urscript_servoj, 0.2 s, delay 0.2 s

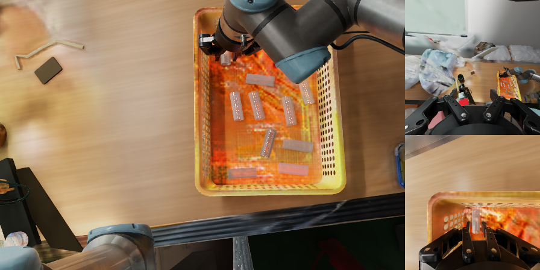R joints 120 -50 84 -133 -79 -141, 542 147 23, 3 23 -97, -12 -96 -23, 35. L joints 0 -87 -27 -158 62 -90, 258 619 707, 47 -4 -88, 0 -100 4, 88. Camera 220 114 906, 17 12 -98, -14 -98 -15
servoj([2.1010, -0.8657, 1.4707, -2.3230, -1.3846, -2.4650]) # right
rq_move(154) # right
servoj([0.0004, -1.5244, -0.4749, -2.7518, 1.0852, -1.5716]) # left
rq_move(0) # left

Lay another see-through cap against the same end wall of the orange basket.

servoj([2.0979, -0.8956, 1.4755, -2.2975, -1.3841, -2.4684]) # right
rq_move(156) # right
